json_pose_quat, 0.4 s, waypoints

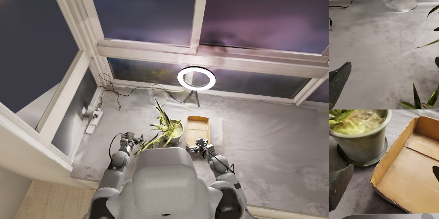R 448 -212 141, 74 29 -61, 38 -92 2, 100. L 520 182 153, 80 -18 -58, -22 -98 0, 100. Camera -95 -1 1406, 54 -2 -84, -5 -100 -1
{"right": {"position": [0.448, -0.212, 0.141], "rotation": [0.077, -0.878, -0.178, -0.437], "gripper": 0.100}, "left": {"position": [0.520, 0.182, 0.153], "rotation": [0.050, 0.883, -0.100, 0.457], "gripper": 0.100}}

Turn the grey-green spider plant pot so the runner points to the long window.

{"right": {"position": [0.507, -0.225, 0.151], "rotation": [0.133, -0.832, -0.389, -0.373]}, "left": {"position": [0.476, 0.104, 0.153], "rotation": [0.079, 0.883, -0.175, 0.429]}}
